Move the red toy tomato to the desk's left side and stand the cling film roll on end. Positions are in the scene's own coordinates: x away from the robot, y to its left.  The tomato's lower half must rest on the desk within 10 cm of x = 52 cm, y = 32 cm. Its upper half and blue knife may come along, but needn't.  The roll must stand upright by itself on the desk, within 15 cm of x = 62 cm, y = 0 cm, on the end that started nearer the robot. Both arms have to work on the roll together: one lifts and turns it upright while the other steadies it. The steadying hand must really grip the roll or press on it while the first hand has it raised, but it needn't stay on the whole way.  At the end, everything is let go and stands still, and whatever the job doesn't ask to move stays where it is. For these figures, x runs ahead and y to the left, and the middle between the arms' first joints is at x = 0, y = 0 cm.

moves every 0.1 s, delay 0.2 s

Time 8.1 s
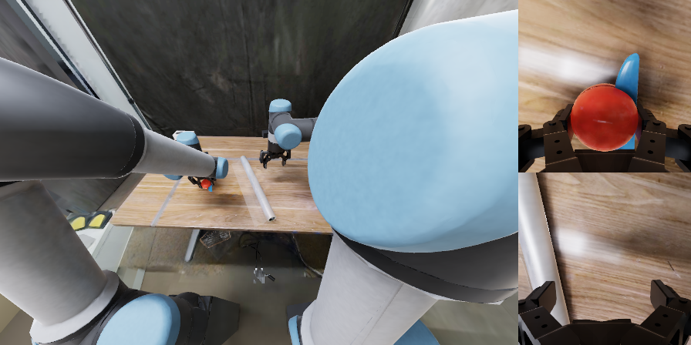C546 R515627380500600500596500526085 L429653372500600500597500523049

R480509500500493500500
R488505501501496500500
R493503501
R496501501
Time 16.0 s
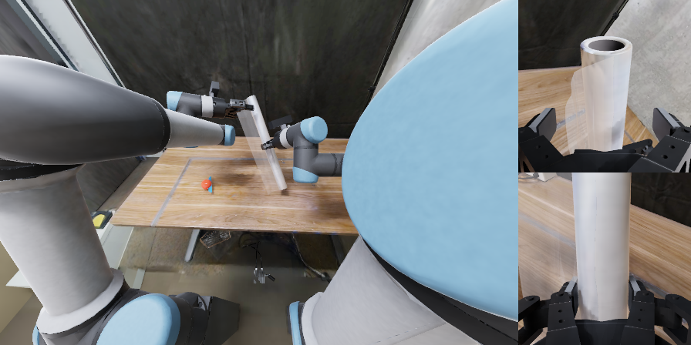C546 R508600393457564564583500555040 L493569410591527533542436435085

L513503505500499500460
L508502503
L504501502501500500460
L502501501501500500460
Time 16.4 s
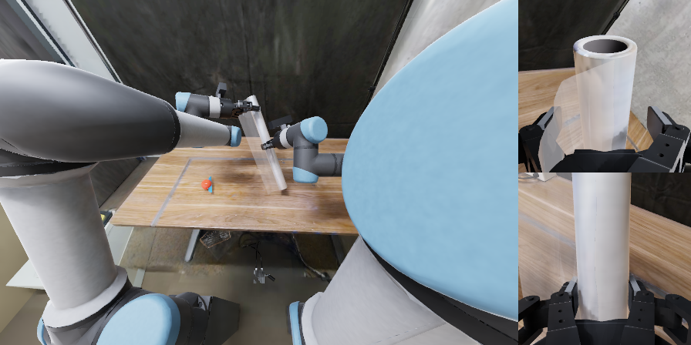C546 R508600393458564564583500555040 L498570411591527533542436436054

R500498500501500501490 L502496499502500501460
R500495501503500502490 L503491497504500503460
R499489501508500506490 L507481491509500506460
R499484501513500509490 L510473486514500509460
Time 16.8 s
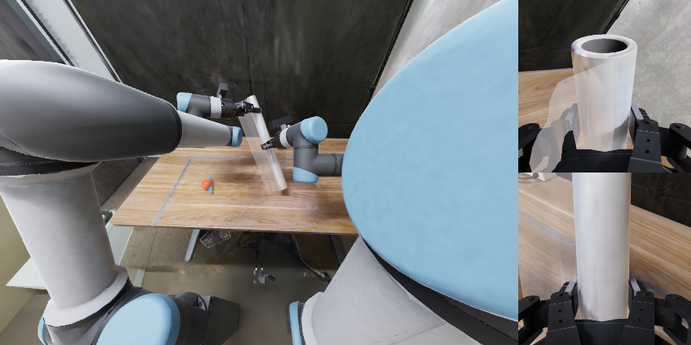C546 R508600393458563565583500555040 L498570412590526533542437435040

R499481501519500513490 L514467479519500513460
R499479500523500515490 L517464474523500516490
R499483500526500517490 L520468470525500518490
R499486500527500518490 L522473466527500519490
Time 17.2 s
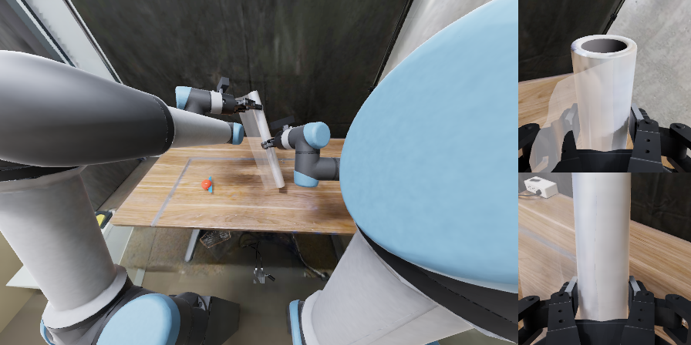C546 R508596393453552572584500555040 L500563408588529537547449428040

R499493499527499519490 L523483465527500519490
R499499498527499518490 L523492465527500518490
R499505498525499517490 L521502467524500517490
R500510497523499515490 L519509469522500515490
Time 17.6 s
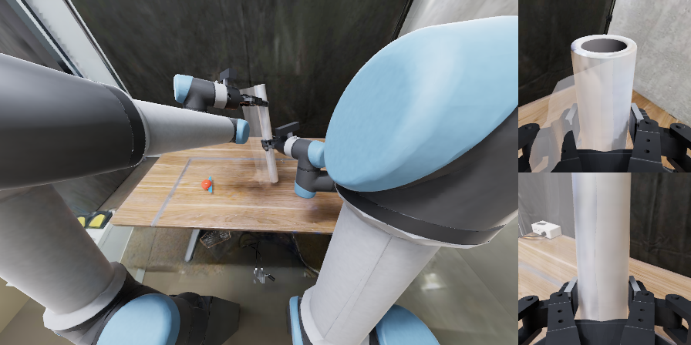C546 R507593394448527581584500554040 L505556401584533544553474419040

R500513498518499512490 L515514475518500513490
R499515498515499510490 L512517480514500510490
R499515498510499507490 L508517486509500507490
R499514499507500504490 L505516491506500505490
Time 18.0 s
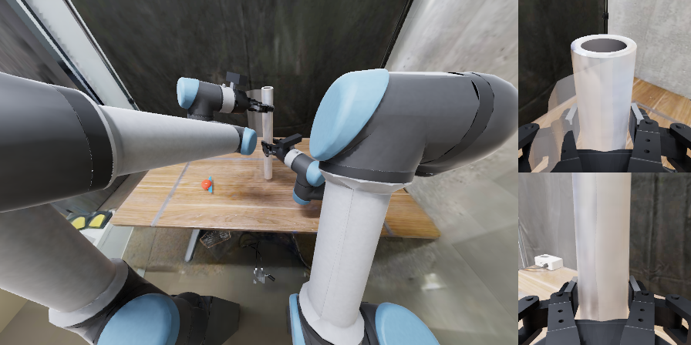C546 R508596393446507584584500554040 L510558394580534550555495416040

R499511499504500502490 L502513495503500503490
R499508499 L501510497
R499505499 L500507499
R499504500 L500505499
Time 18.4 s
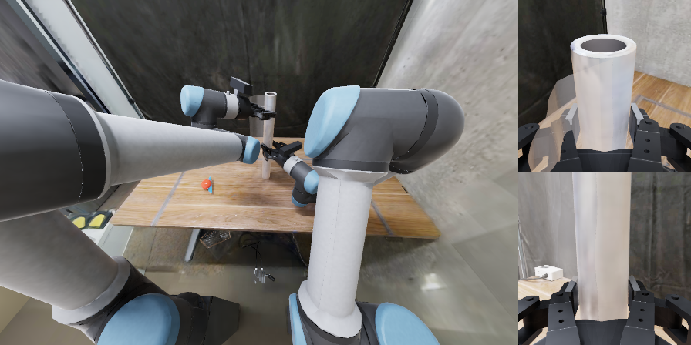C546 R508599393446500584584500554040 L511561392579534551554501416040

R499502500 L500504500
R499502500 L499503500
L499502500
L499502500
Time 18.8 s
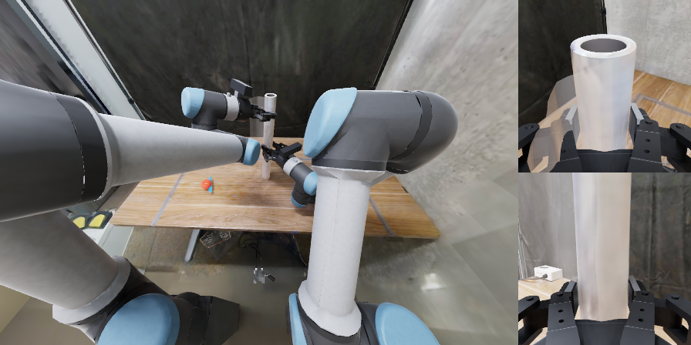C546 R508600393446500584584500554040 L511562392579534551554501416040

L499502500
L499502500
L499502500
L499502500
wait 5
R500499500500500500540 L500500500500500500540
R500499500500500500540 L500500500500500500540
R500499500500500500540 L500500500500500500540
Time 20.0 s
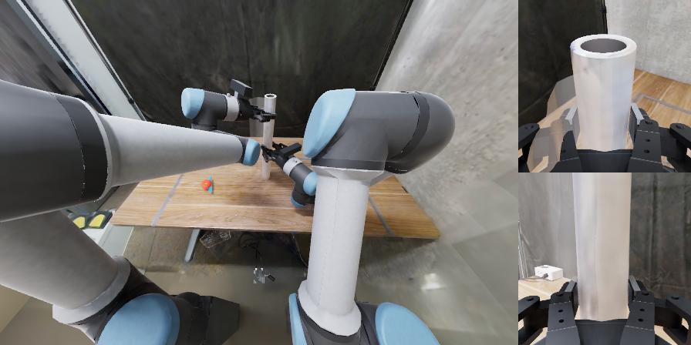C546 R507600393446500584584500554040 L511563392578534552555501416040

R500499500500500500540 L500500500500500500540
R500499500500500500540 L500500500500500500540
R500499500500500500528 L501500500500500500528
R501499500500500500515 L501500500500500500515
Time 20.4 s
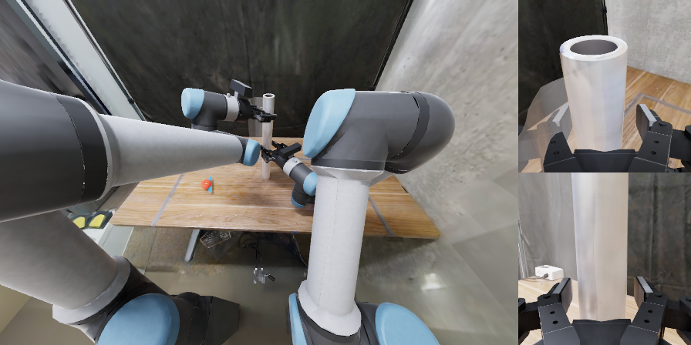C546 R507600393445500584584500555070 L511563392578534552555501416070

R501499500500500500505
hold
hold
hold
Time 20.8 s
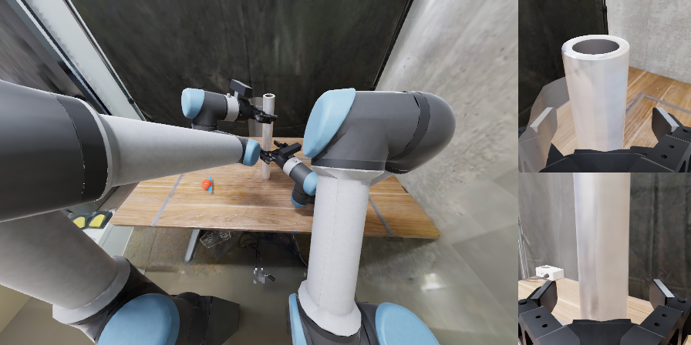C546 R507599393445500584584499555084 L511563392578535552555501416084

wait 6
R504501494 L494497496
R508501488 L488494492
R517501474 L476489483
R524500463 L464483476
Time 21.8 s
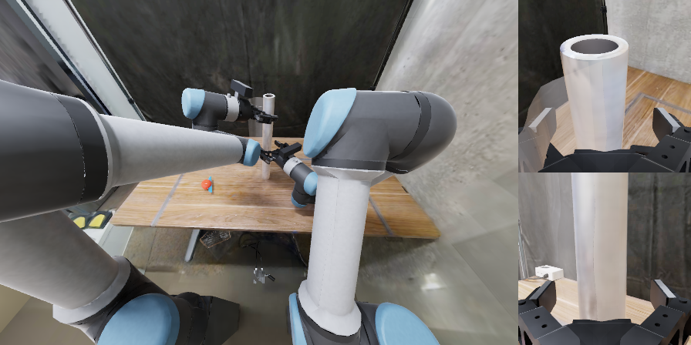C546 R508600393445500584584500555085 L511563391578535552555501416085

R530500455 L456479471
R533499450 L452477468
R529499456 L457480471
R524499462 L464483475
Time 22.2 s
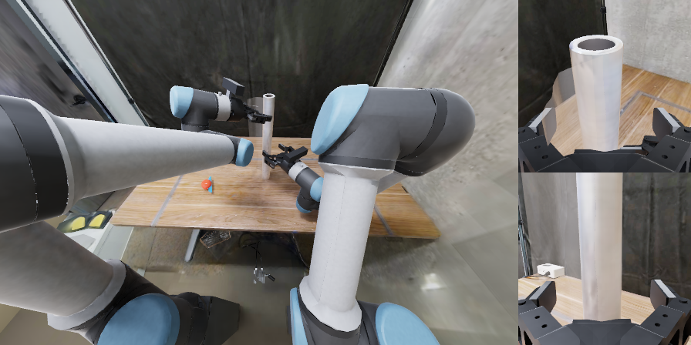C546 R514600384445500584584500555085 L503559386578535551555501416085

R515499474 L475488483
R509500484 L484492489
R504500491 L490494494
R502500495 L494496496
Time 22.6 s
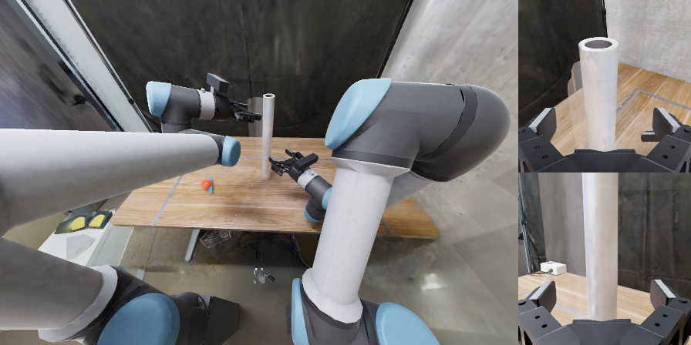C546 R519600375445500584584500555085 L495556381578535551555501416085

R500500498 L496497498
L497497498
L497498499
L498498499
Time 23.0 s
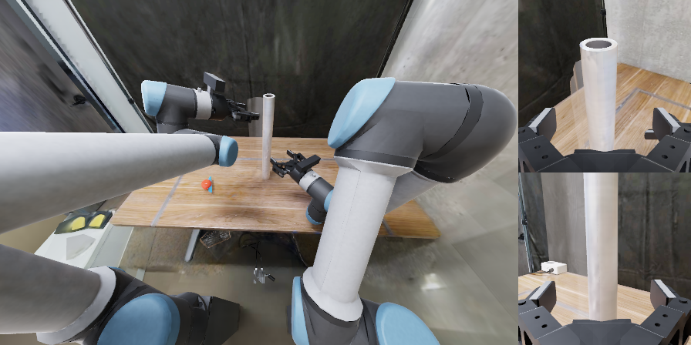C546 R520600374445500584584499555085 L494555380578535551555501416085

L498498499
L498498499
L498498499
L498498499
L498498499
L498498499
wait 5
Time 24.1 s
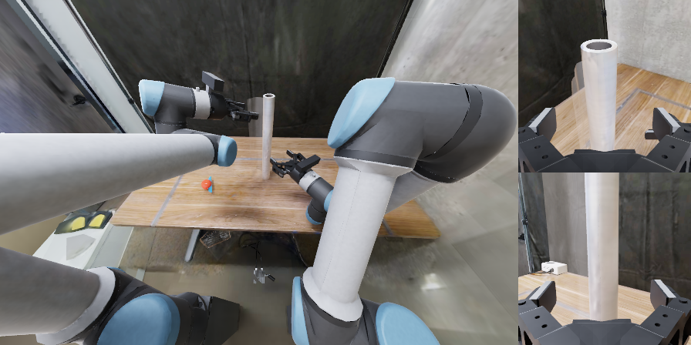C546 R520600374445500584584500555085 L493555380578534552555501416085

hold
hold
hold
hold
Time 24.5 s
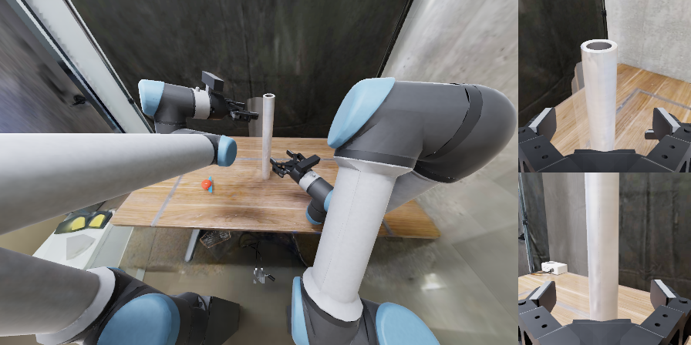C546 R520600374445500584584500555085 L493555380578534552555501416085

hold
hold
hold
hold
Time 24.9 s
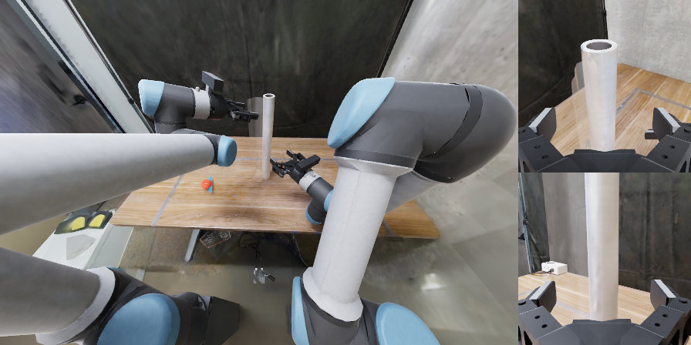C546 R520600374445500584584499555085 L493555380578534552555501416085

hold
hold
hold
hold
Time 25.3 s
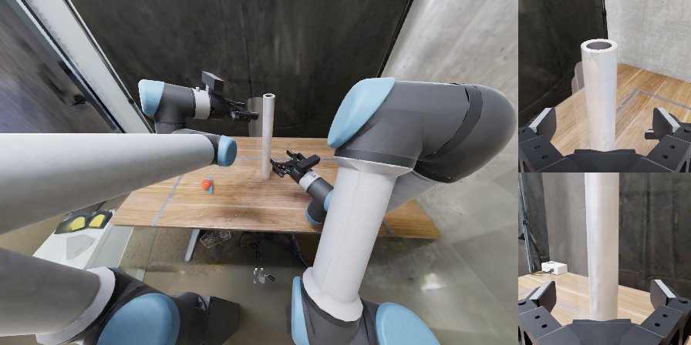C546 R520600374445500584584499555085 L493555380578534552555501416085

done
